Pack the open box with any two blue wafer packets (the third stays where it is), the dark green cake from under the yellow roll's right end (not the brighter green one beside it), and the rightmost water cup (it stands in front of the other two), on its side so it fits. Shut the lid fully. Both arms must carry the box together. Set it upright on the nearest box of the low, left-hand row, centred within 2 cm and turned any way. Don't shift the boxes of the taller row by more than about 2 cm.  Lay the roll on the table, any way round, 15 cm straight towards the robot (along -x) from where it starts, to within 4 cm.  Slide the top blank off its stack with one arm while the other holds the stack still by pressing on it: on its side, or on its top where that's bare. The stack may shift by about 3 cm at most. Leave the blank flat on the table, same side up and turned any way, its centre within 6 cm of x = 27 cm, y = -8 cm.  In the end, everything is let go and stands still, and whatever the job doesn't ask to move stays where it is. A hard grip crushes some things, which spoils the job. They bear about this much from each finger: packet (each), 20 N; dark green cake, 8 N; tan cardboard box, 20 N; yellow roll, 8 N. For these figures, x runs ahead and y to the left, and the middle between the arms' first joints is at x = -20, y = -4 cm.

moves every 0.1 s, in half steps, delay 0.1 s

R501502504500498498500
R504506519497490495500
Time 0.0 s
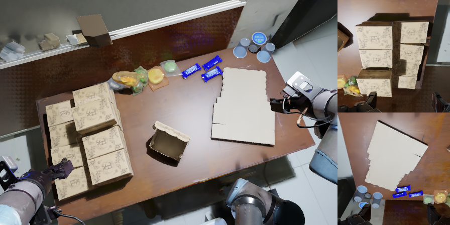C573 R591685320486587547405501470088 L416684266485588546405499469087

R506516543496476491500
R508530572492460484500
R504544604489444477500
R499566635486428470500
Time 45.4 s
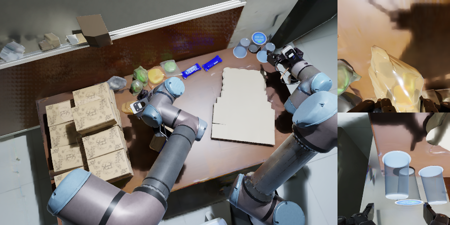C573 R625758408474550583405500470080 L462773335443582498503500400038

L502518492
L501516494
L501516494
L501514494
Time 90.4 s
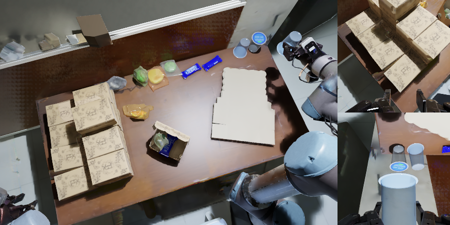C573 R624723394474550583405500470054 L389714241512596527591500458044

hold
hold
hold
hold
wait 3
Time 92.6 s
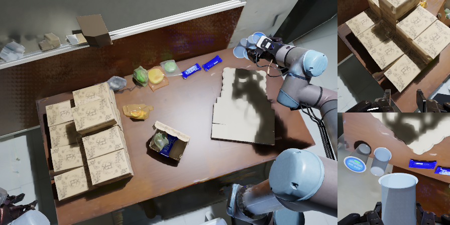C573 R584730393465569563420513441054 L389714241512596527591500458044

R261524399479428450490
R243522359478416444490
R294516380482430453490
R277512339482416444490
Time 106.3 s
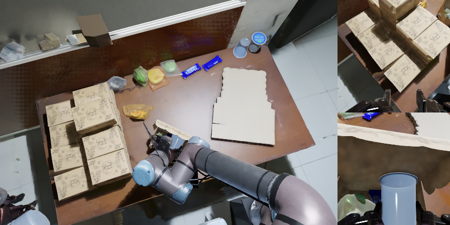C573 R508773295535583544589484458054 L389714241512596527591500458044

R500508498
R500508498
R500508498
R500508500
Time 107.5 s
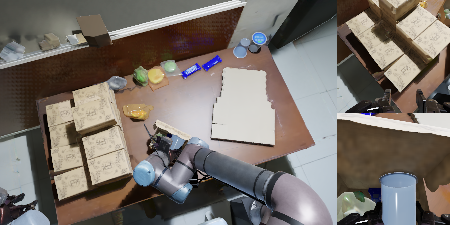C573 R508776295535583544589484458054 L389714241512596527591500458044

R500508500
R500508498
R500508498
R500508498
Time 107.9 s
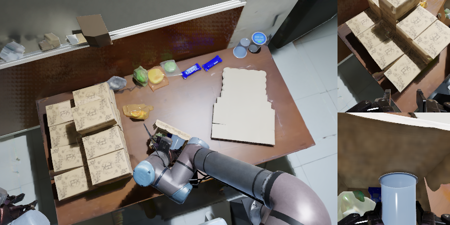C573 R508777295535583544589484458054 L389714241512596527591500458044

R500508500
R500506500
R500504500
hold
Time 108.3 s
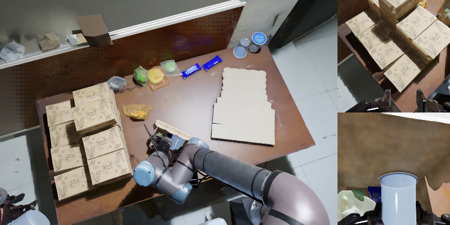C573 R508778295535583544589484458054 L389714241512596527591500458044

hold
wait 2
R500500500500500500514
R500500500500498500507
R500500500500498500507
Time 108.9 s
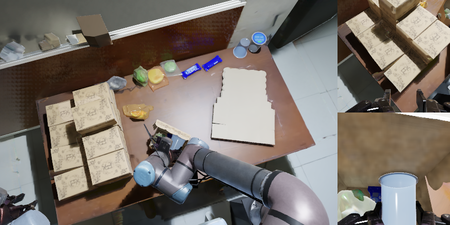C573 R508778295535583544589484458054 L389714241512596527591500458044

R500500500500500500507
R500500500500500500507
hold
hold
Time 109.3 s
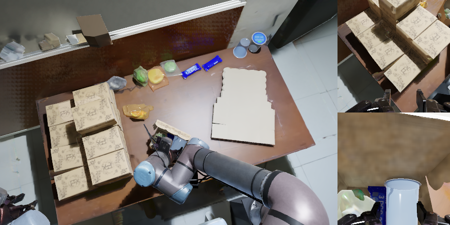C573 R508778295535583544590484458061 L389714241512596527591500458044

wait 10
R487462485
R474424469
R465386459500500500485
R462360452500500500485
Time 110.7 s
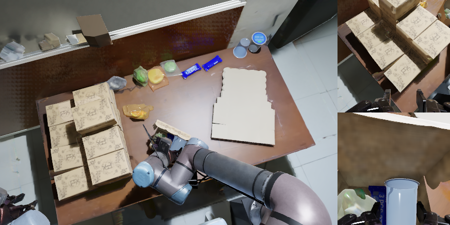C573 R507775294535583543589484458061 L389714241512596527591500458044

R463350454495500503485
R467346457490502506490
R471350464482502514492
R475356467475504519500
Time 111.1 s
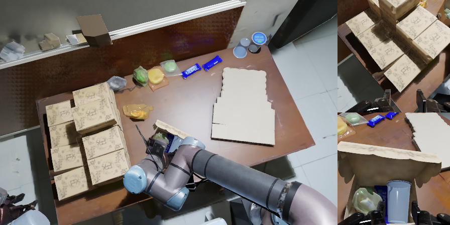C573 R502758289534584542589484458046 L389714241512596527591500458044

R478366472465504525500
R481372477461506528500
R480376479456506531500
R480380481453506534500
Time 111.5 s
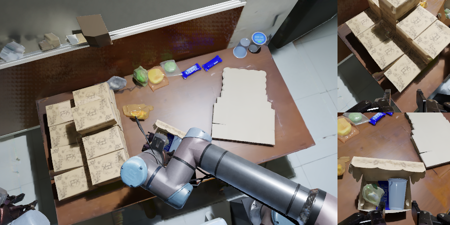C573 R499742285527592530590487458046 L389714241512596527591500458044

R485408486463506526500
R490436489475504519500
R495462495485502511500
R499480498493502504500
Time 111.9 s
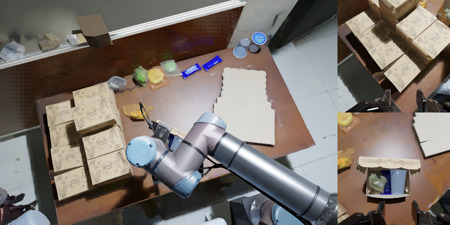C573 R497730283517598514590491458046 L389714241512596527591500458044

R500490498
R500494498
hold
hold
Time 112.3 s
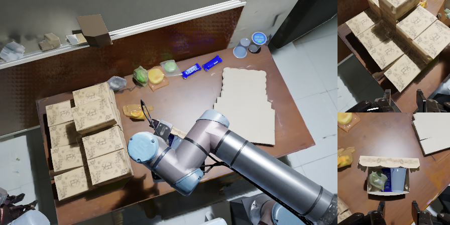C573 R497728283516598512590491458046 L389714241512596527591500458044

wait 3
R495508523500502502500
R484528587497512503500
R475558683494528509500
R482598794491544512500
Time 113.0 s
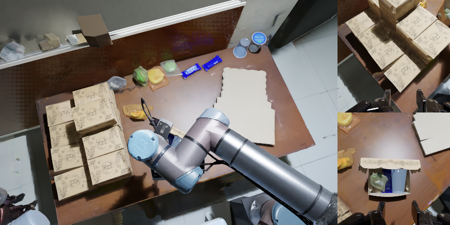C573 R496729286515598511589491456046 L389714241512596527591500458044

R488588760493540511500
R498570701494530509500
R527600753493538511500
R526580695496530509500
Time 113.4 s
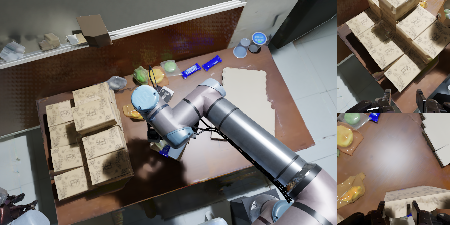C573 R494738316512599506582494442046 L389714241512596527591500458044

R568624787495542513500
R561602728495534511500
R608640791494544515500
R591612723497534512500
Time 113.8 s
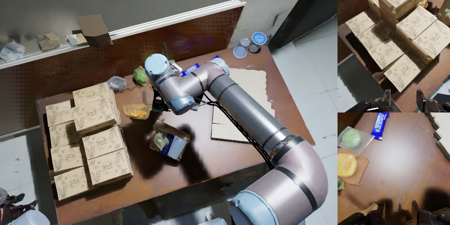C573 R499750345508600503572496431046 L389714241512596527591500458044

R633640755497540514500
R605608689498530510500
R627618694498532510500
R614602660498526508500
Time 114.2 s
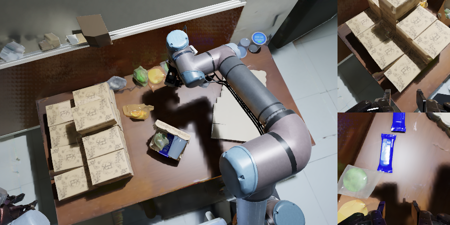C573 R512765373503600500561498421046 L389714241512596527591500458044

R587578617499518506500
R558554575499512504500
R534532541499506504500
R516518520
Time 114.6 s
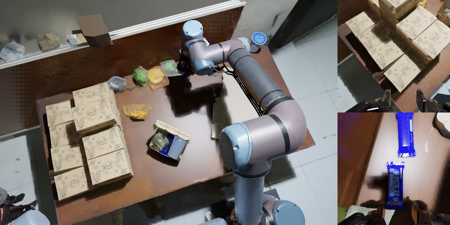C573 R523774388501600500554499416046 L389714241512596527591500458044

R508510510
R503506505
R501504502
hold
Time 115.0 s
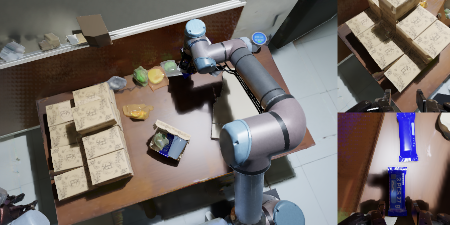C573 R525776390500600500553500415046 L389714241512596527591500458044

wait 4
R499508498
R499516498
R499524498
R499530496
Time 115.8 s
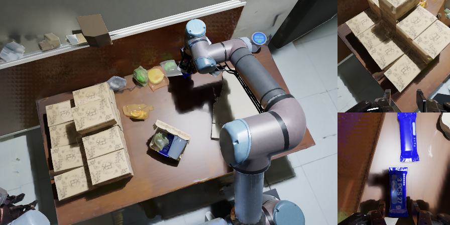C573 R525776391499600500553500415046 L389714241512596527591500458044

R499530496
R499528496
R499526496
R499524496
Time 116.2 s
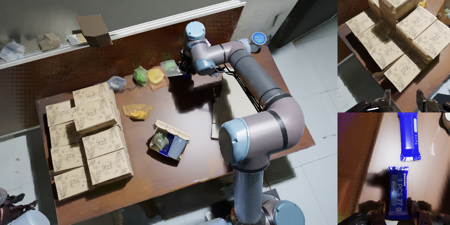C573 R525780390500600500553500415046 L389714241512596527591500458044

R499522498
R499522498
R499520498
R500518498
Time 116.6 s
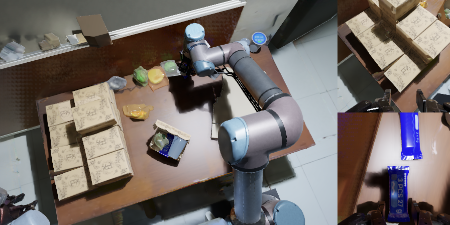C573 R524782390500600500553500415046 L389714241512596527591500458044

R500516498
R500516498
R501514496
R501514496
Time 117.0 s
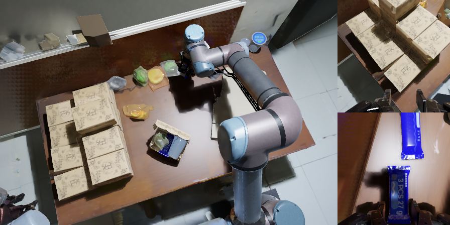C573 R524784390500600500553500415046 L389714241512596527591500458044

R501512496
R500512498
R500512498
R500512498
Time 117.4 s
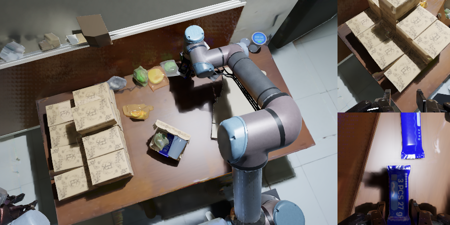C573 R524785390500600500553500415046 L389714241512596527591500458044

R500512498
R500512498
R501512496
R501512496
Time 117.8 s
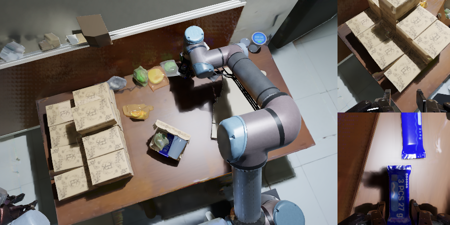C573 R524786390500600500553500415046 L389714241512596527591500458044

R501510496
R500508498
R500506498
R500504498
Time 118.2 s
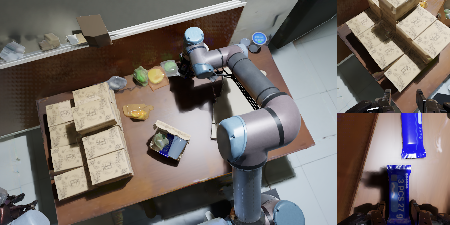C573 R524787390500600500553500415046 L389714241512596527591500458044

hold
hold
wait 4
R500500500500500500485
R500500500500500500485
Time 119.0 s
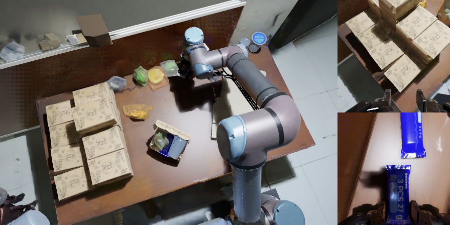C573 R524787390500600499553500415046 L389714241512596527591500458044

R500500500500500500485
hold
R500500500500500500492
hold
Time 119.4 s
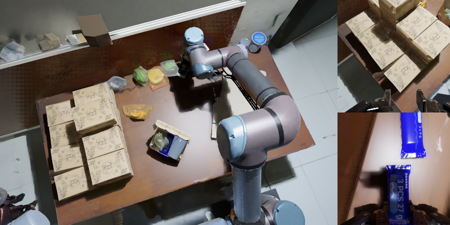C573 R524787390500600499553500415031 L389714241512596527591500458044

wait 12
R501462488
R502426476
R502388464
R500362457
R499350451
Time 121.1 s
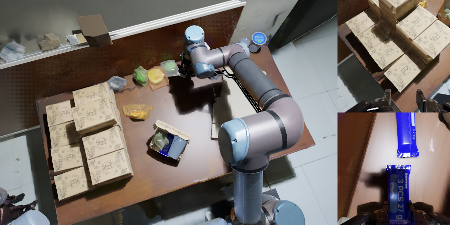C573 R525781388500600499553499415031 L389714241512596527591500458044

R498346448
R498342446
R498342446
R498340446
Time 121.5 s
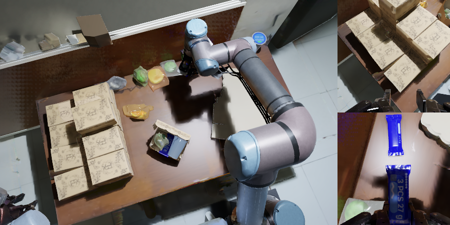C573 R524763381500600499553499415031 L389714241512596527591500458044

R496338448
R497376460
R498412475
R499448485
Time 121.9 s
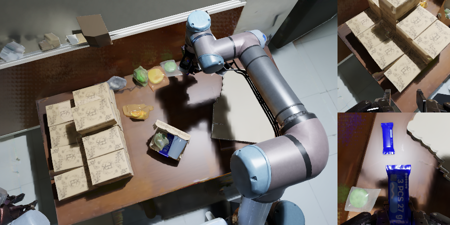C573 R524746375500600499553499415031 L389714241512596527591500458044

R499470494
R499482498
R498488500
R498492501
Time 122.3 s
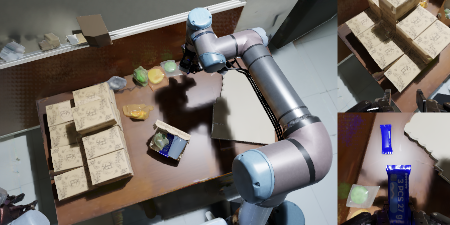C573 R524742374500600499553499415031 L389714241512596527591500458044

R500494502
hold
hold
hold
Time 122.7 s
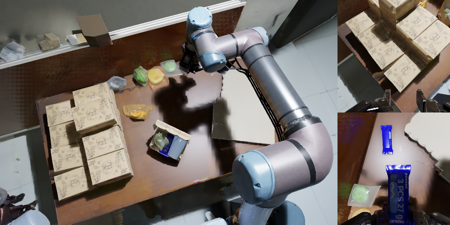C573 R524741374500600500553500415031 L389714241512596527591500458044

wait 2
R486500482502496499500
R447494430503484495500
R399486353509468488500
R356480265514448483500
R376482292512454484500
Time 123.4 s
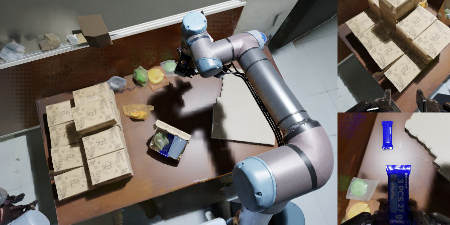C573 R518740367502600501558500418031 L389714241512596527591500458045

R368482233517442481500
R408488296513456487500
R410488245518446486500
R438492302513458489500
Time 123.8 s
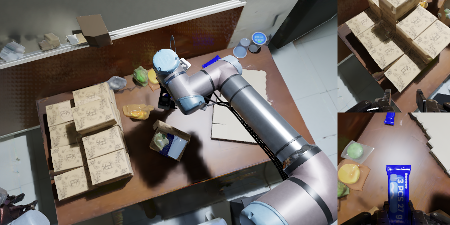C573 R503737339508599509574500433031 L388714241512596527591500458045

R444492257517448488500
R459494238520444486500
R472498288517454490500
R487500295516456492500
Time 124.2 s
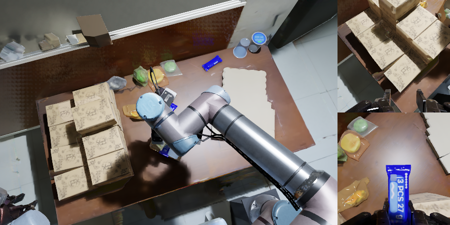C573 R495736311510598517586500449031 L388714241512596527591500458045

R498502343514466493500
R501502389509476496500
R502502431507484497500
R503502462502492499500
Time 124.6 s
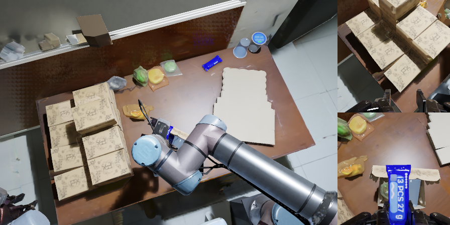C573 R494736290510596525593500463031 L388714241512596527591500458045

R503502480
R502502490
R501504494
R503504497
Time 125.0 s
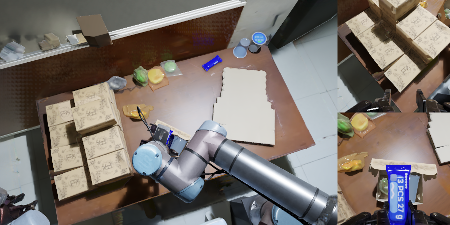C573 R494736287509596526594500465031 L388714241512596527591500458045

R502502499
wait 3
R498512500
R498524500
R497536497
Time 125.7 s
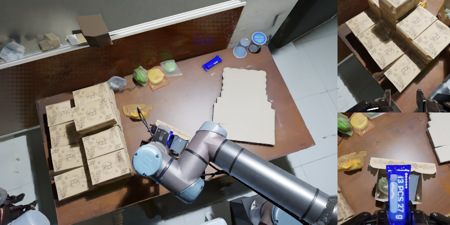C573 R494736287509596525594500465031 L388714241512596527591500458045

R497544495498500501500
R497548495
R497550493
R497548493496500501500
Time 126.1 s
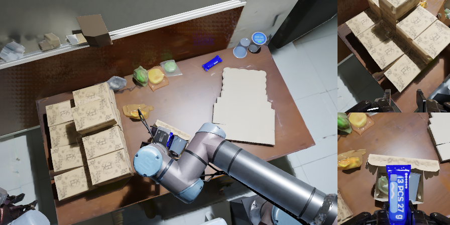C573 R494741286509596525594500465031 L388714241512596527591500458045

R498548500
R501548504
R502548509
R504550511
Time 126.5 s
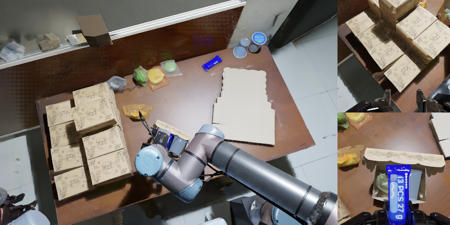C573 R494746286509597524594500465031 L388714241512596527591500458045

R505550512
R505550512
R504544511498500501500
R505544514
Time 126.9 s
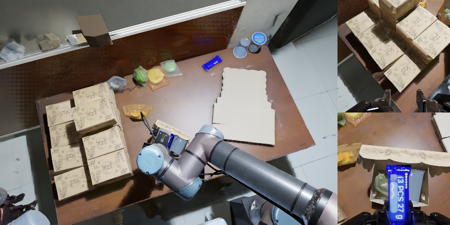C573 R495752287509597524594500465031 L389714241512596527591500458045

R505544514
R507544516
R506546518
R506546518
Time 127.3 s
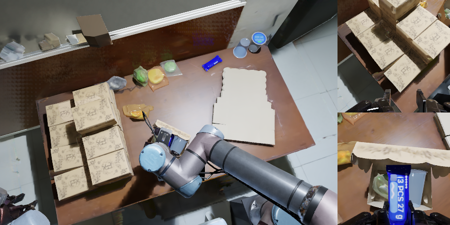C573 R495757289508597523594500465031 L389714241512596527591500458045

R506546518
R507544516
R505534514
R504532509
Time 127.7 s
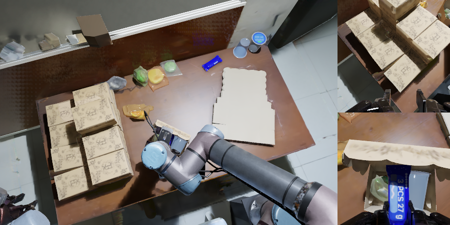C573 R496762291508597523594500465031 L389714241512596527591500458045

R503530507
R503530507
R501530504
R501530504
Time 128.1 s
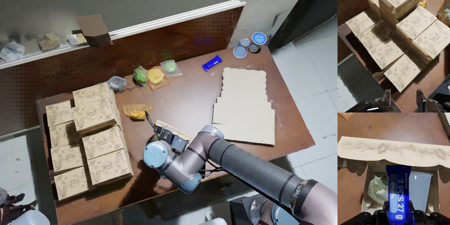C573 R497765292508597523594500465031 L389714241512596527591500458045

R501528504
R501526504
R501522504
R500520502
